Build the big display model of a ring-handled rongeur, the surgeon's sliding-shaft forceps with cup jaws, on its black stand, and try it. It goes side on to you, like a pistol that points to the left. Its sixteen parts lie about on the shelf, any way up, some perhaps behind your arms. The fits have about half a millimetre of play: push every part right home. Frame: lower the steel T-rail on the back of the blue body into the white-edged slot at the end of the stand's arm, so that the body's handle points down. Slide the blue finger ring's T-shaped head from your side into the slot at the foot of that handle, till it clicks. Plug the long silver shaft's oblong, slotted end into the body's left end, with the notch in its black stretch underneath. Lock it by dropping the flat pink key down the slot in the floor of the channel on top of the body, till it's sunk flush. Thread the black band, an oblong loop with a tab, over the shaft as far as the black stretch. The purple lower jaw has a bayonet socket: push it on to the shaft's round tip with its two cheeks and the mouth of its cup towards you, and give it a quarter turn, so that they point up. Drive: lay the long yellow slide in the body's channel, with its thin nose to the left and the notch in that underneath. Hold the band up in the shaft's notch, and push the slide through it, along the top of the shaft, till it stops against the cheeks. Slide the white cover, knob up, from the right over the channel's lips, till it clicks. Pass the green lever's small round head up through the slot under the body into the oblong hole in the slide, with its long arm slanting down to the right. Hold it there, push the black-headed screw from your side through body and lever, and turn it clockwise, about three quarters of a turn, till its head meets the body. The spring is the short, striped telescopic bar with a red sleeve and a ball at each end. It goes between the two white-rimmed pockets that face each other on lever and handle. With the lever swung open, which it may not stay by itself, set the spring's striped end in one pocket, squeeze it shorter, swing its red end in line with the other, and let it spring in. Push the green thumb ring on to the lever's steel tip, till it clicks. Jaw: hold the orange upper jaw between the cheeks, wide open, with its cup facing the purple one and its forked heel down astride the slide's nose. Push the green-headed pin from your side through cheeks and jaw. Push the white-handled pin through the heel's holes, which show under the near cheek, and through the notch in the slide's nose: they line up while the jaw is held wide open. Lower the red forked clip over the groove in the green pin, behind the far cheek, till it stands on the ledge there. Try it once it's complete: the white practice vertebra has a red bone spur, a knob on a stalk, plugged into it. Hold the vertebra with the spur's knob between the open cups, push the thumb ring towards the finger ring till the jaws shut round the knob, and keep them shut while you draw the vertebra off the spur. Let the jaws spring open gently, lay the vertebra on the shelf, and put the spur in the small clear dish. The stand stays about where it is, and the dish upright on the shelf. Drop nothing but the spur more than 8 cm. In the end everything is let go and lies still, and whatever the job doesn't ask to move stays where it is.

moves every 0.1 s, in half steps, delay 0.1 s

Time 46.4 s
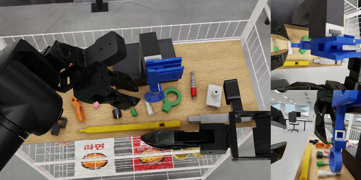C565 R504671299403523502523596514031e596629233 L501674327563577511517500402020e428614242

R533500513518472476500
R533500513518472476500
R535500513520474476500
R535500511520474476500
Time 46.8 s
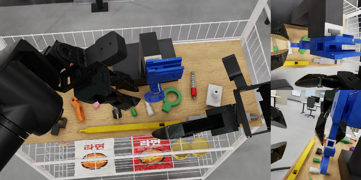C565 R510671301408538489533589530031e598620244 L501674327563577511517500401020e428614242

R533500511520472476500e506442545
R531498511520470474500e502440542
R537504513521472472500
R535500513518472476500
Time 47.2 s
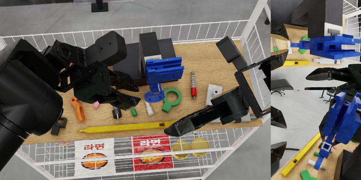C565 R518672304421557478541576551031e599608253 L501674327563577511517500401020e428614242

R535500513520472476500
R535500513520472476500
R533500511520472476500
R535500513520472476500
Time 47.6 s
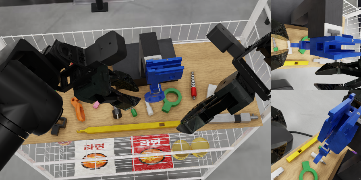C565 R525672307437573474541560569031e598600258 L501674327563577511517500401020e428614242

R533498513520472476500
R535500513518472476500
R533500511518472476500
R533500511520472476500
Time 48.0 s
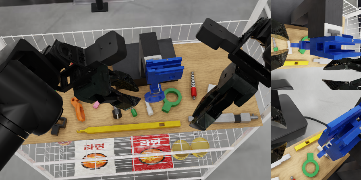C565 R532672309453584474536546581031e597594261 L501674327563577511517500401020e428614242

R531498511520470476500
R535498513518470476500
R535498513518472476500
R533500513520472476500
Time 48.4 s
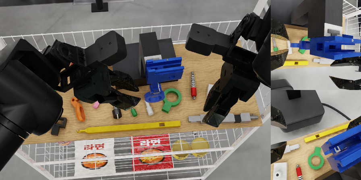C565 R540672312476595480523526594031e597587263 L501674327563577511517500401020e428614242

R533500511520472476500
R535504513518472474500
R535508513518472474500
R529522511514478475500
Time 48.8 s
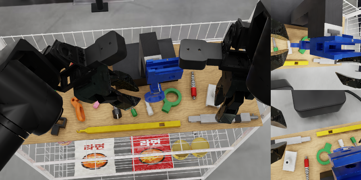C565 R548672316497599490508510599031e598583263 L501674327563577511517500401020e428614242

R521532508512484479500
R518532506508488483500
R510520503505492490500
R504518502503496492500
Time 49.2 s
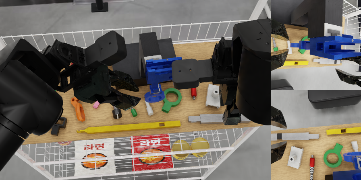C565 R553677317510599498499502600031e595582264 L501674327563577511517500401020e428614242

R504518502503498494500
R502520500501498494500
R504518502503500494500
R502516502
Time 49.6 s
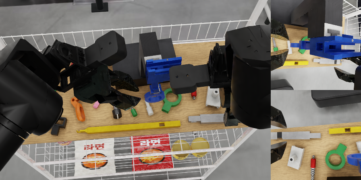C565 R554680318514599499498501600031e594583265 L501674327563577511517500401020e428614242

R504516500500498496500
R504516502501498494500
R498512500
R498506498
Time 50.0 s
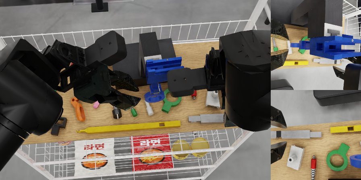C565 R555683318517598500497501600031e592585265 L501674327563577511517500401020e428614242

hold
hold
R500514500
R502526498
R502528498
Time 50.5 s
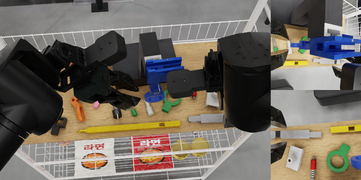C565 R555685318518598500497501600031e591586265 L501674327563577511517500401020e428614242

R500520498
R500516500
R498516500
R498516500
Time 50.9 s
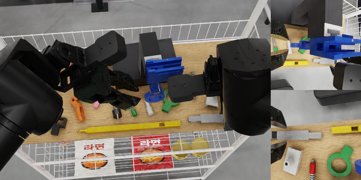C565 R556689318518598500497501600031e591588265 L501674327563577511517500401020e428614242

R498516500
R498516502
R498510502502500502469
R496502502502500502469
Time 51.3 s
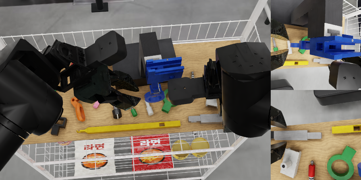C565 R556691318518598500497501600027e590589265 L501674327563577511517500401020e428614242

R498500500500500500478
R498500500500500500480
R498500500500500500480
R496500500500500500480
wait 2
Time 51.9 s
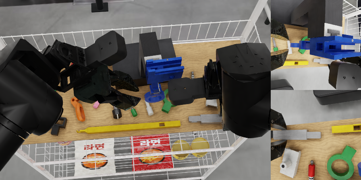C565 R556692318518598500498500600022e591590264 L501674327563577511517500401020e428614242

hold
hold
R498478500 L493488513499500506500
R498456500 L485478529499502512500
R482450496499502512490 L480464546498502518500
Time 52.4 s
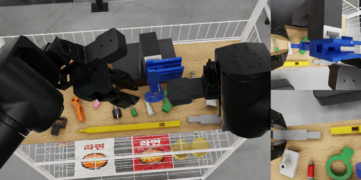C565 R555689317518598500497501600022e591589264 L500672329561578511517500401020e429612244

R467460489496504524490 L473462554496502520500
R467472489496504522490 L476468546498500518500
R465482489496504522490 L470470546500502518500
R460490480494504526490 L466468545500508522500
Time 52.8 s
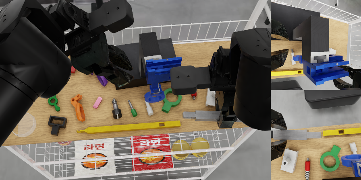C565 R549682315505600497500503600022e596586263 L496665338551585508514501401020e437602252

R461492483494504526490 L465460551502508522500
R451490482493506530490 L456466538508514519500
R442488477493508536490 L450472526513522517500
R440486479492510539490 L451484510517528512500
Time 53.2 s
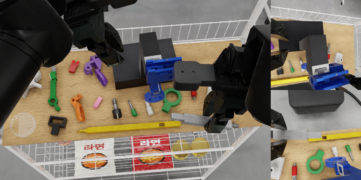C565 R540680311485598492502508600022e601589260 L490657346540591507504506400020e443592258

R441486481492510539490 L462490497520530506500
R443484487493514538490 L465498487518530504500
R443482489491516535490 L476500482518532502500
R444480495491518535490 L475500484518530502500
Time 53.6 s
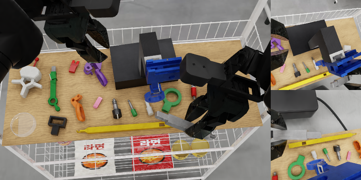C565 R528677308458590489508516598022e606595256 L482655346539592511482519403020e434592256

R448478501493520536490e508544475 L473502484518528502500
R451478506493522534490e506544474 L483500486514522501500
R447478505491522533490 L485502489510516501500
R451476510491522531490 L495502493506508501500
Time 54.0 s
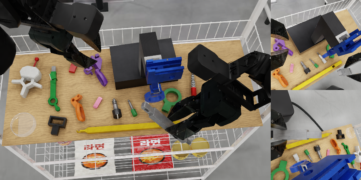C565 R516673307436576492517524596022e608603251 L477654343540590514465529411020e426593252

R449476508491524531490 L496504498
R453476506489524531490 Le500492502
R457478504489524531490
R461476509491524531490 L496502502
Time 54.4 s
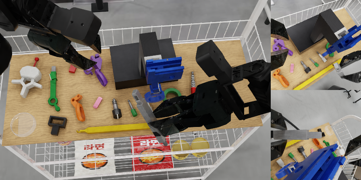C565 R506668309420560499526536590022e608610246 L477654342541590515463531412020e425593251

R463478505489524531490
R466476503489524531490
R468476501487526529490
R470476501487526529490
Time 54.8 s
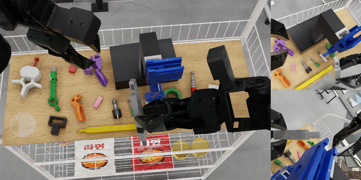C565 R500664310410542511532549581022e608617240 L477654343540590515463531412020e424593252

R470474501489524529490e488548453
R472476502489524529490e482550450
R472474502487526531490
R474476502487526531490
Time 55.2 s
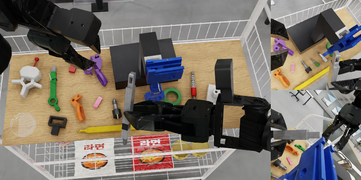C565 R494659311406525525535562570022e605626231 L477655342540590515463531412020e424593252

R474476502487524531490
R474476504487526529490
R475478506488526527490
R476480504488526527490
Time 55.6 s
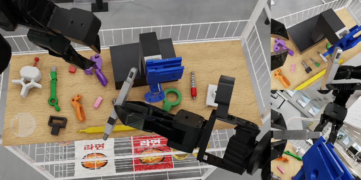C565 R489655313409509540533575558022e600634221 L477654343540590515463531412020e424593252

R479480508486528527490
R479482508484528527490
R481484510484528525490
R483486513484528523490
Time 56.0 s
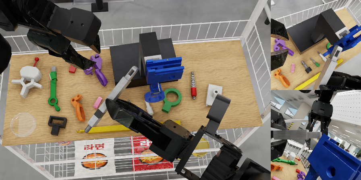C565 R485652315418499558529585543022e591641211 L477654343540590515463531412020e424593252

R485486513484528523490
R485486515484530523490
R485486515484530523490
R483488513484528523490e449506483
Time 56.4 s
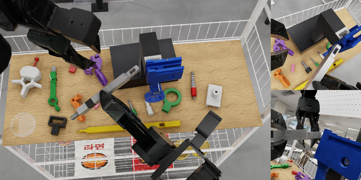C565 R482649318433494574522594527022e579645203 L477654343540590515463531412020e424593252

R481492510482528522490e452502494
R477492510482526521490
R475486510484526523490
R483492513484528521490
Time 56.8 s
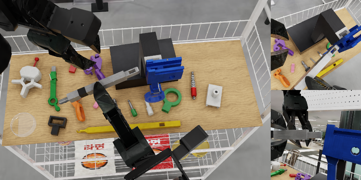C565 R479648321448495585513598513022e568646200 L477654343540590515463531412020e424593252

R481492510486524519490e481490561
R482486504495512510490
R490488499500502502490
R508498503498504502490
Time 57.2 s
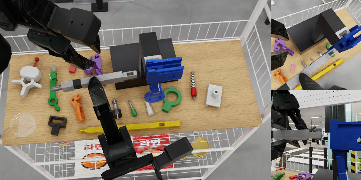C565 R477647324464498593502600502022e562645208 L477654343540590515463531412020e424593252

R514494505498504504490e518496528
R512494505498504504490e521496532
R504488502
R496492498
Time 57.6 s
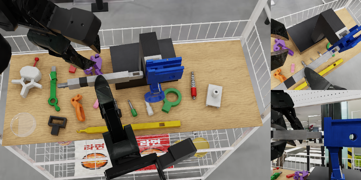C565 R480647325467500594500600500022e564644211 L477654343540590515463531412020e424593252

hold
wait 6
R508498501
R514498503
R514500503
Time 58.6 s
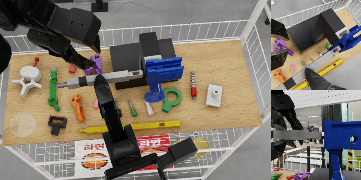C565 R481646324467499594500600501022e565644212 L477654343540590515463531412020e424593252

R512502503e524496522
R512502501e528494527
R510494503
R514494505
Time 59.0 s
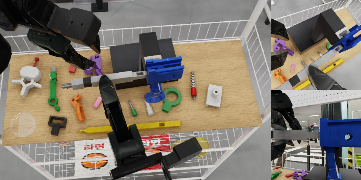C565 R482647324466500594500600500022e569643214 L477654343540590515463531412020e424593252

R514494505
R514496505
R513496507
R508500505
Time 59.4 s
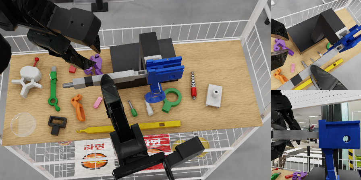C565 R483646325466499594499600500022e570643215 L477654343540590515463531412020e424593252

R508500505
R506500503
hold
hold
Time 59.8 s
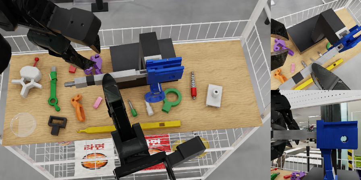C565 R484646325467499594500600500022e570643215 L477654343540590515463531412020e424593252

R510500503
R518500506
R514500505
R510500501
R512500501e523494516
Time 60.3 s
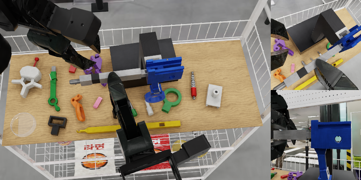C565 R487646326467499594500600501022e572643215 L477654343540590515463531412020e424593252

R516500501e524492518
R508500501
R508500501
R510500501
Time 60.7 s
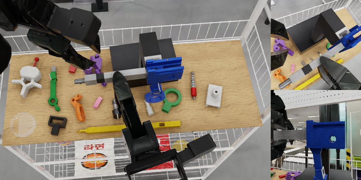C565 R489646326467499594500600501022e576642217 L477654343540590515463531412020e424593252

R506500501
Re507496509
Re505496508
hold
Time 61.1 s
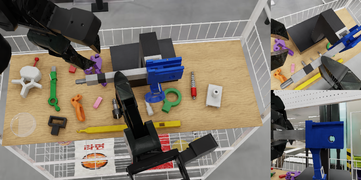C565 R490646326466499594500600501022e577642218 L477654343540590515463531412020e424593252

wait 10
R500500500
R500500500500500500514
R500500500500500500510
R500500500500500500508
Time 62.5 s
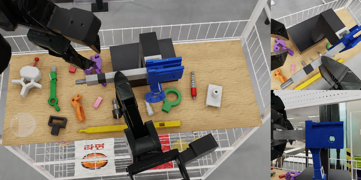C565 R491646327467499595500600501025e577642218 L477654343540590515463531412020e424593252

R488500495
R488500495
R492500495
R494500497
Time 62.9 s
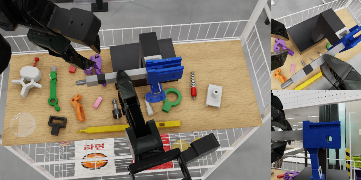C565 R491646327467499594500600501030e577642218 L477654343540590515463531412020e424593252

R496500498
R496500498
hold
hold
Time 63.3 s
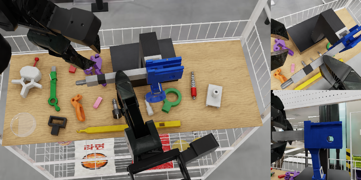C565 R490646326467499594500600501030e577642218 L477654343540590515463531412020e424593252

hold
hold
R505502484 L493504493502508504500
R511502469 L485510489505514507500
R515506461 L473516484511520511500
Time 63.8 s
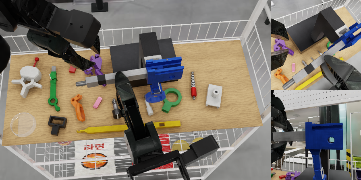C565 R490646326467499594499600501030e577642218 L477655342540591515461531413020e424593252

R515504461 L470522479515526513500
R510504477 L470526473515530513500
R505504492 L468528471515532513500
R504502500 L470526471515534515500
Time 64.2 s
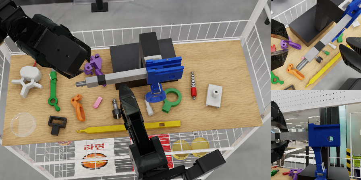C565 R492646319466499594499600501030e581643214 L469659338534592518442535427020e418593248

R504504500 L472526471515534515500
R504504500e509496513 L478522474517534514500
R504504500e509494513 L478518478517532514500
R500496502 L484516478517534512500
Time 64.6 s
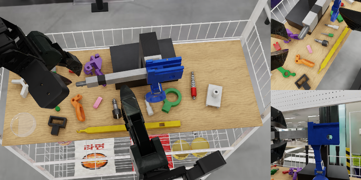C565 R493647319467500594499600500030e581643215 L464663334529593521425536444020e414592245

L488516479517534512500
L488516479517534512500
L492514479515536511500
L492512479515534511500
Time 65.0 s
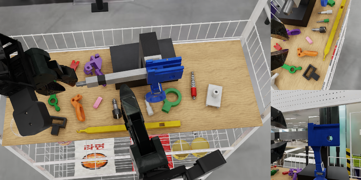C565 R493646319467499594500600501030e581642215 L460667330526593527410534472020e409591242

L492512481517534512500
L494514479517534512500
Re507496511 L496516480515534511500
Re507494513 L504518480515536511500
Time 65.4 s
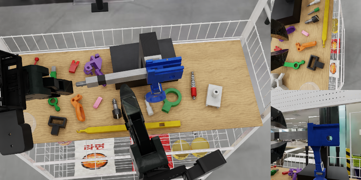C565 R493647319467499594500600500030e582642216 L457670327525591532404528498020e405590239

L508520481515536511500
L523526484515534513500
L535532487515532517500
L549534488513526515500
